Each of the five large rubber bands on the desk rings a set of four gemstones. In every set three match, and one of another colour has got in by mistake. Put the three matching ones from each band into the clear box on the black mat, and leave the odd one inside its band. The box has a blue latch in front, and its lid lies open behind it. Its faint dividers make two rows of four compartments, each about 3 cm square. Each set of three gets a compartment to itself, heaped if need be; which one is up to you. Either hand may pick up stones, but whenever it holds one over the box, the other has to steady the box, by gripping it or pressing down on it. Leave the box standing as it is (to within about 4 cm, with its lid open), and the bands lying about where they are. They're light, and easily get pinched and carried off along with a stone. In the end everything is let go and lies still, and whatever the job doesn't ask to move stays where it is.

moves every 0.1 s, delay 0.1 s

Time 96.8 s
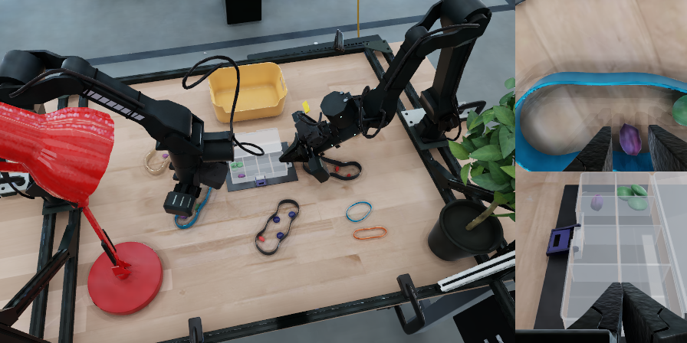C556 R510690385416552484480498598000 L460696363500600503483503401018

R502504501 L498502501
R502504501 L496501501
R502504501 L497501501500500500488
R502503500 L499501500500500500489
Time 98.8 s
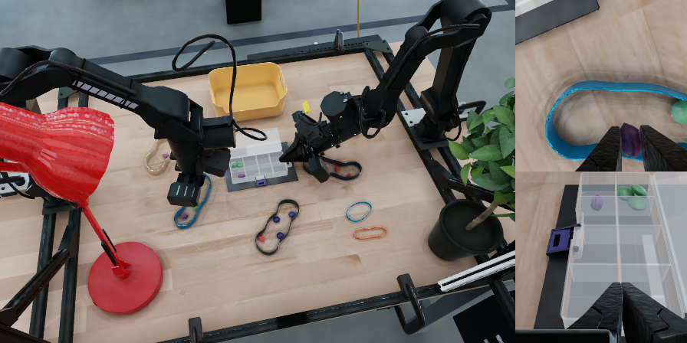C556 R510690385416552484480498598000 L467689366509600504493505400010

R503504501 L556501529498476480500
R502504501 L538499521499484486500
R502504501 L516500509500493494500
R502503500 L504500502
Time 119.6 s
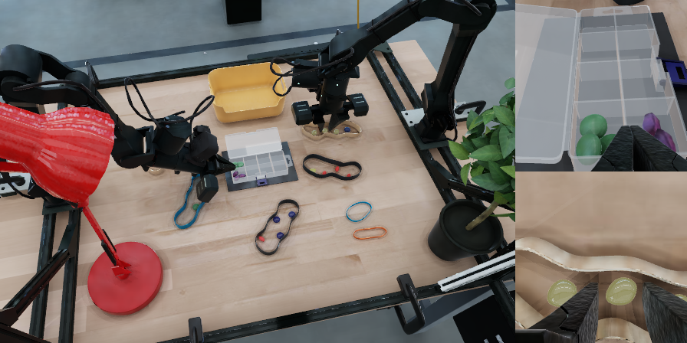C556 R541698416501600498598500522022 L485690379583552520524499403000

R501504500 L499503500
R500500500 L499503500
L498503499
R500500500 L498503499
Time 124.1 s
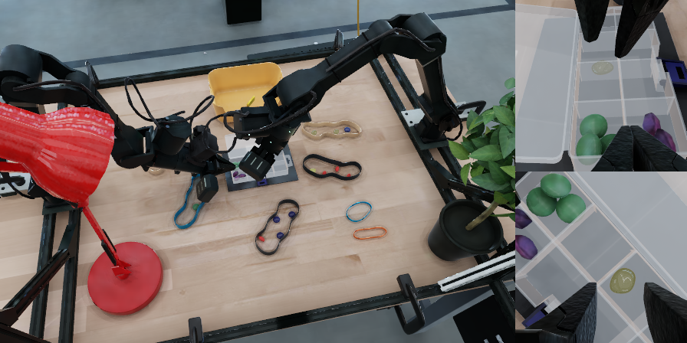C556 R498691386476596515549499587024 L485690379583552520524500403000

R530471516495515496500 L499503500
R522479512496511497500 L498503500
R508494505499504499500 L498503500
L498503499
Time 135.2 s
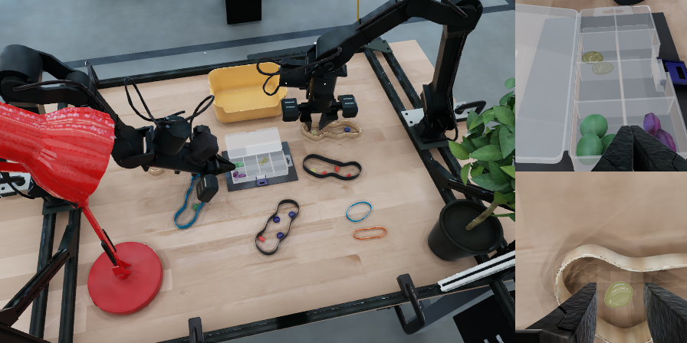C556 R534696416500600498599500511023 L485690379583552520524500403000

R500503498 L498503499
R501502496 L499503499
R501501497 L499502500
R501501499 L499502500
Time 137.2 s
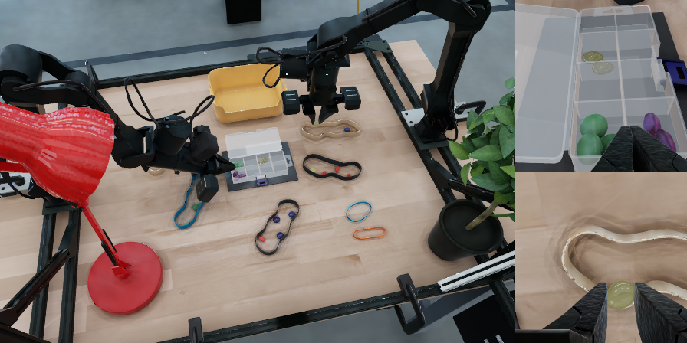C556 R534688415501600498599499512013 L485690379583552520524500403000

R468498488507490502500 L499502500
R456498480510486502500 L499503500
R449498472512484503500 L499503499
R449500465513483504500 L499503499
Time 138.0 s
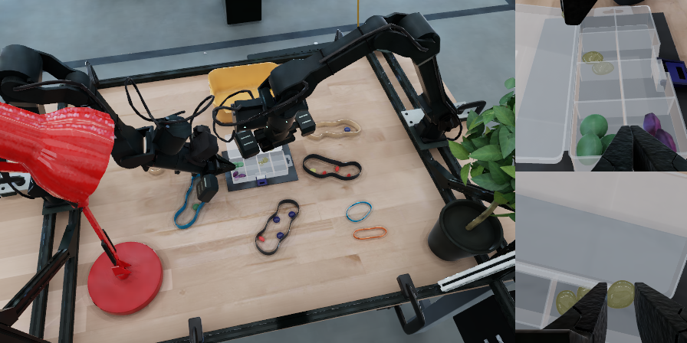C556 R503689393490597522589499546013 L485690379583552520524500403000

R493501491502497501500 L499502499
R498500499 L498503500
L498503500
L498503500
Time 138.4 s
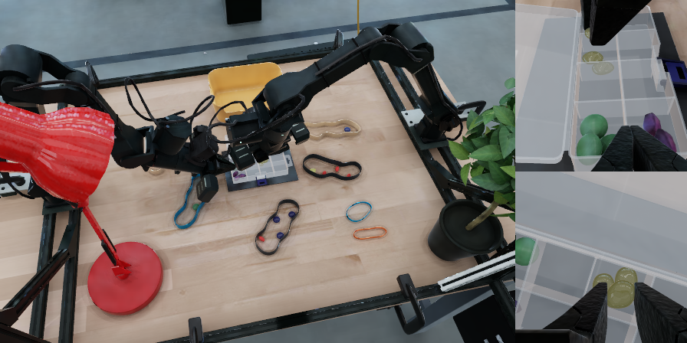C556 R500690390487596525586498551013 L485690379583552520524500403000

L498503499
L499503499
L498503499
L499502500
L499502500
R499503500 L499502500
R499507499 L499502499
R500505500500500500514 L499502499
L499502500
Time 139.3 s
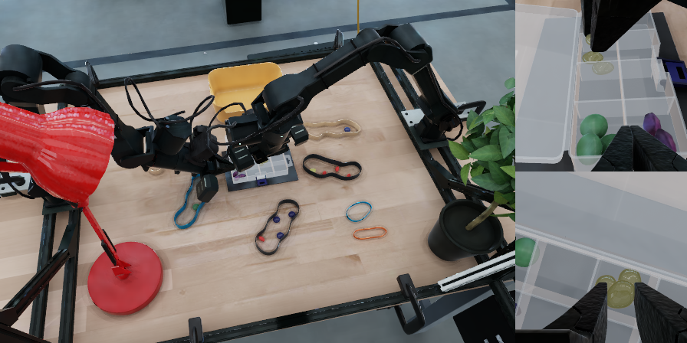C556 R499691389487596525586498551015 L485690379583552520524500403000

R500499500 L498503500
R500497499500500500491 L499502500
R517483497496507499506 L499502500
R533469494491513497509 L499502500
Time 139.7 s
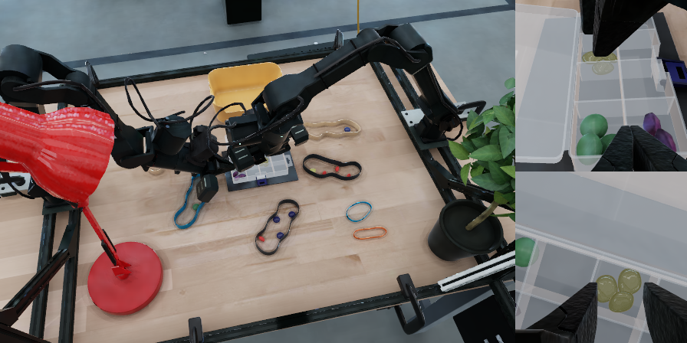C556 R500690389487596524587499550023 L485690379583552520524500403000

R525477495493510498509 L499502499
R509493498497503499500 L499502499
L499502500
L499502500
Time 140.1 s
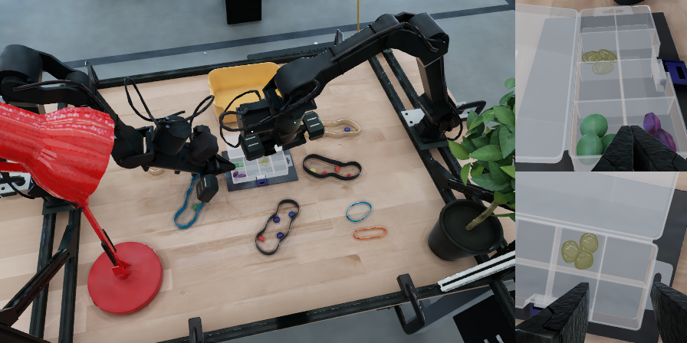C556 R507683388492598519592500540032 L485690379583552520524500403000

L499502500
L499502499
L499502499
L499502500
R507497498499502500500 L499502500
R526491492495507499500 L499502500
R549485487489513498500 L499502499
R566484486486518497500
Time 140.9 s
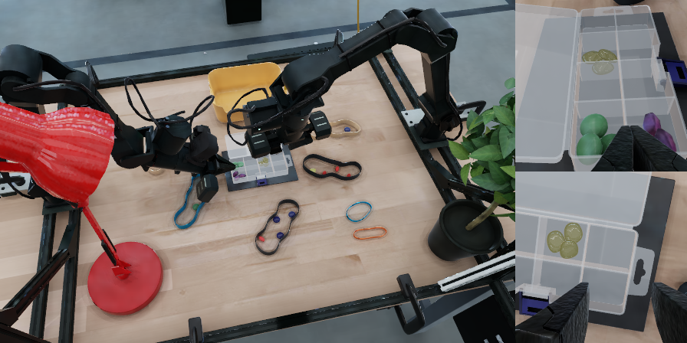C556 R514681386493599515594502535032 L485690379583552520524500403000

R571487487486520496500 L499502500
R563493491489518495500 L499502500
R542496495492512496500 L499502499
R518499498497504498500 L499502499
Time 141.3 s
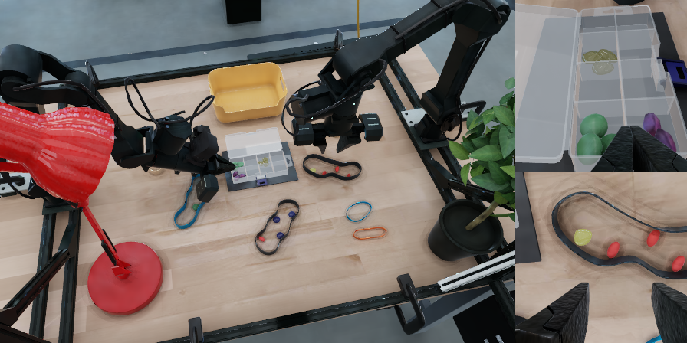C556 R540676382501600499600500510032 L485690379583552520524500403000

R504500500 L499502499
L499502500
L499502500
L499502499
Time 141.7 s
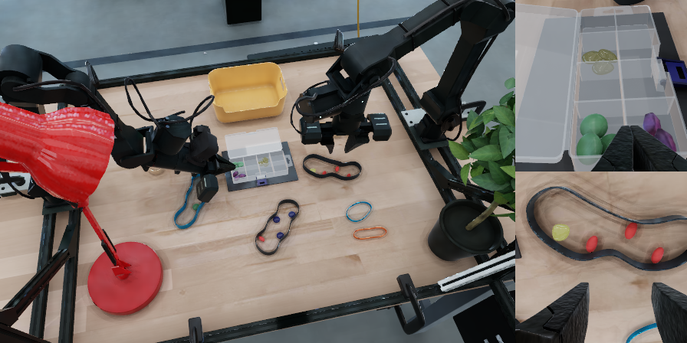C556 R542675382501600498600499508032 L485690379583552520524500403000

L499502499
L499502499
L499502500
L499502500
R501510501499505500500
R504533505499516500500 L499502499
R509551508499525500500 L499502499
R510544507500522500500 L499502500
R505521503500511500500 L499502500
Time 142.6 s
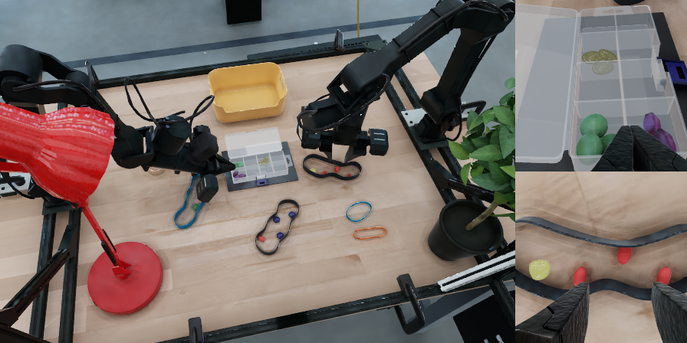C556 R545689384501600497599499486032 L485690379583552520524500403000

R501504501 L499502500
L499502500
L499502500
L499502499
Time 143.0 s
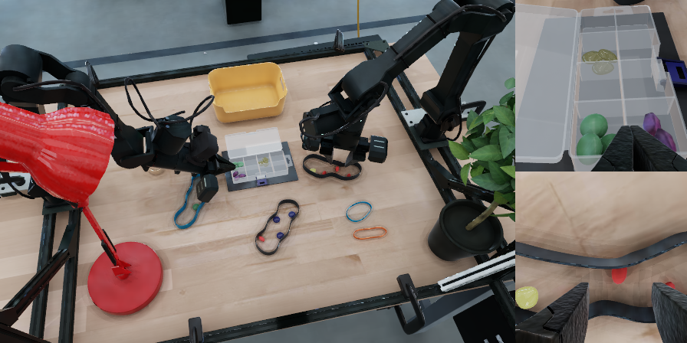C556 R546692385501600497598499480032 L485690379583552520524500403000

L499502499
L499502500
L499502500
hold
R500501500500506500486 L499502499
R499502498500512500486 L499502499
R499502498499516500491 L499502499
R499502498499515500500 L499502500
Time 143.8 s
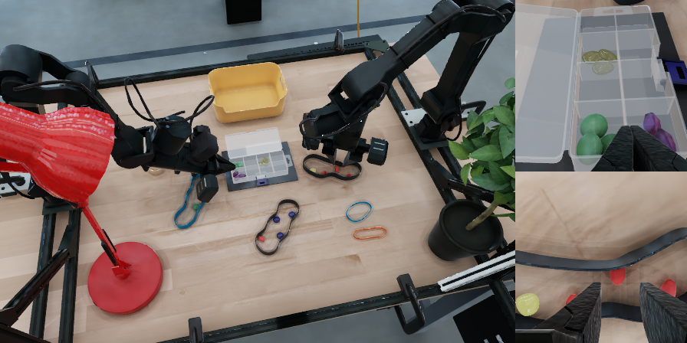C556 R546692385501600497595498470019 L485690379583552520524500403000

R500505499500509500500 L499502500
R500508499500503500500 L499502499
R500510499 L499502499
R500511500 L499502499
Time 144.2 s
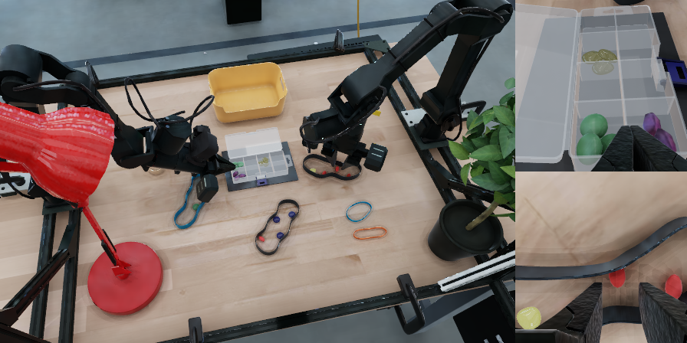C556 R546694384500600497592499460018 L485690379583552520524500403000

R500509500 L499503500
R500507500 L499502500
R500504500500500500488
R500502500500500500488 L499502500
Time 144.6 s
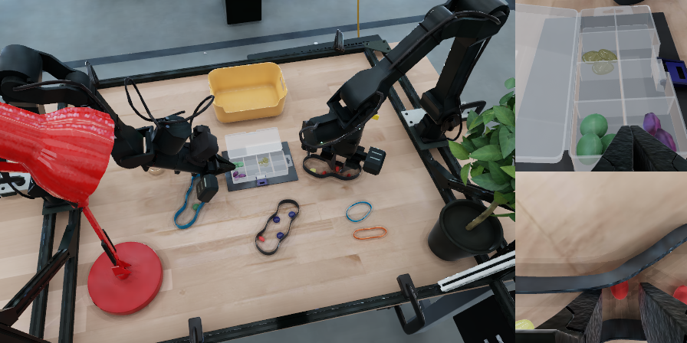C556 R546697384500600497592499460015 L485690379583552520524500403000

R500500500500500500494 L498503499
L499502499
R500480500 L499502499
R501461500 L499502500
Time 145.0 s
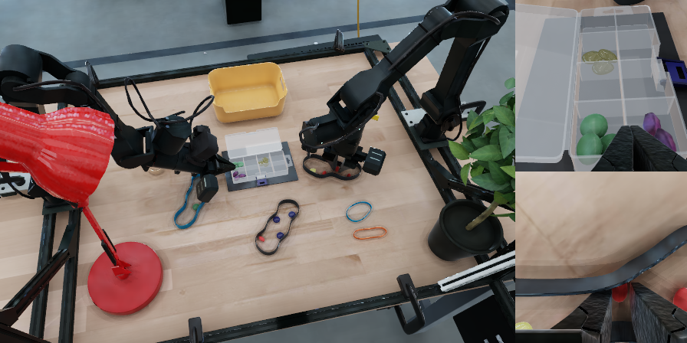C556 R546697384500600497592499460009 L485690379583552520524500403000

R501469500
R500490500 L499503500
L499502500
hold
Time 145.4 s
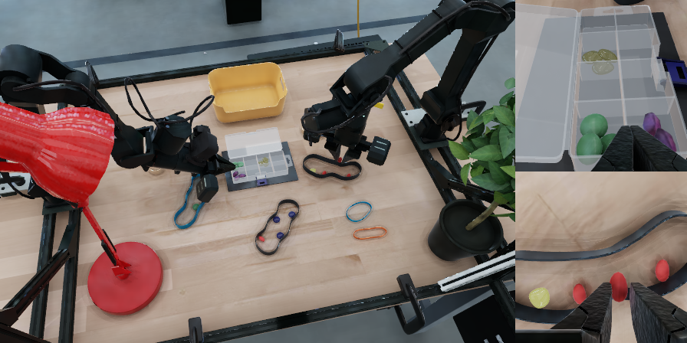C556 R546688384500600497592499460009 L485690379583552520524500403000

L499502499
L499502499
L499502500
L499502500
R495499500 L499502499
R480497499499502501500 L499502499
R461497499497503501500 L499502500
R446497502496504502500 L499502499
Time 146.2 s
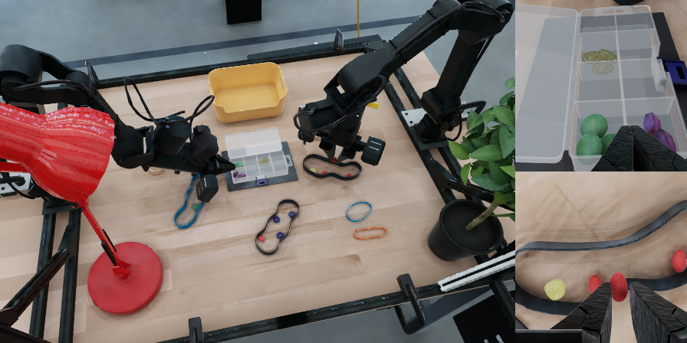C556 R541687384500600496591499459009 L485690379583552520524500403000

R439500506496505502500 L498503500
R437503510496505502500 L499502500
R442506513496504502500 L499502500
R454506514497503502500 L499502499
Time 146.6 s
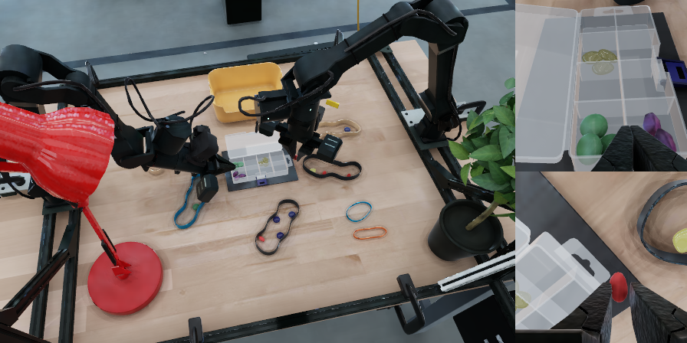C556 R517688387496600491588499453009 L485690379583552520524500403000

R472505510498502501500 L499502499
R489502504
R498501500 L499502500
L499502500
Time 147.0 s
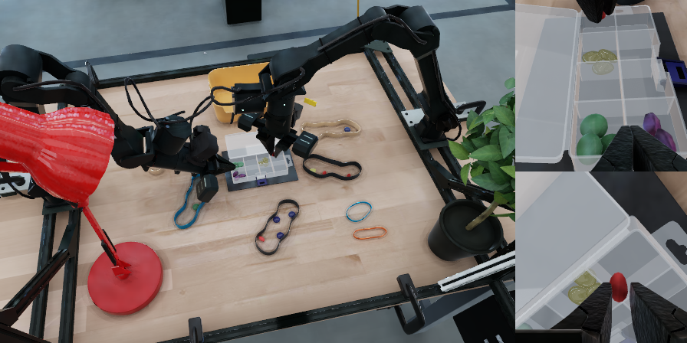C556 R507690390495599488587499451009 L485690379583552520524500403000

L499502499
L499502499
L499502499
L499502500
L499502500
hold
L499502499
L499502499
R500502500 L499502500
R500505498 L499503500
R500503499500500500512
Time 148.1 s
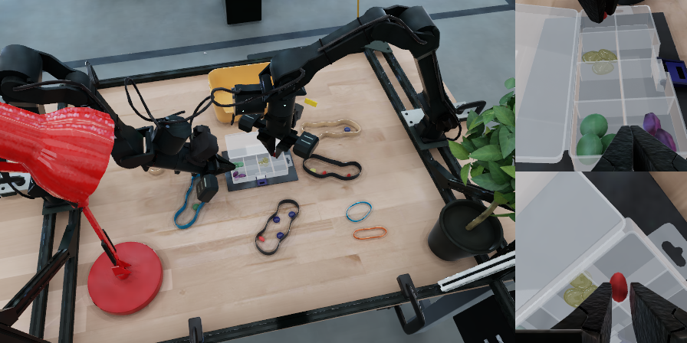C556 R508691390495599488587498451009 L485690379583552520524500403000

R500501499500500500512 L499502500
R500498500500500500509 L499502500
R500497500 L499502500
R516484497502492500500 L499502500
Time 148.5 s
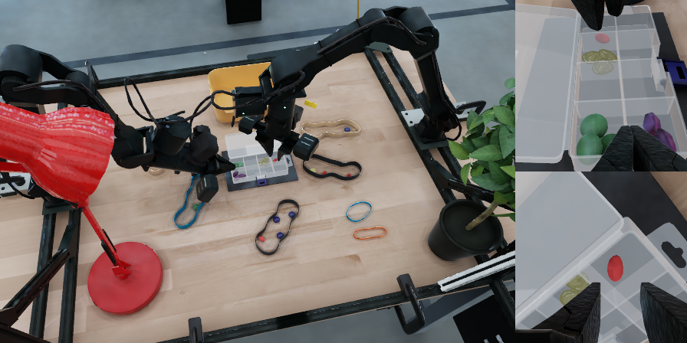C556 R508691390496599488587498451020 L485690379583552520524500403000

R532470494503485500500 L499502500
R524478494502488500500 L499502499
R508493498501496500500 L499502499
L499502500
